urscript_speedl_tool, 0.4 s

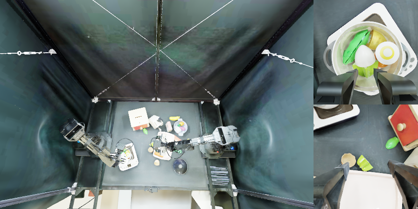R 9 1118 200, -68 71 20, 10 -18 98, 62. L -246 1165 97, 7 97 22, 96 -1 -26, 25. Camera 1261, 2 90 43, 100 -2 0

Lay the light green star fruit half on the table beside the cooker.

speedl(in_tool([0.000, 0.000, 0.000, 0.00, 0.00, 0.00]), a=5) # right
rq_move(0) # right
speedl(in_tool([-0.006, 0.000, 0.025, 0.00, 0.00, 0.00]), a=5) # left
rq_move(153) # left
